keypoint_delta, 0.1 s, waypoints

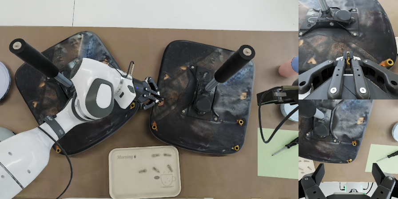R 361 530 75, 2 100 -5, 100 -2 1, 88. L 53 755 121, 75 64 -15, -21 1 -98, 9. Camera 874, 1 99 15, 100 -1 0

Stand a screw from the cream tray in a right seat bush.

L499502501503499506499500489
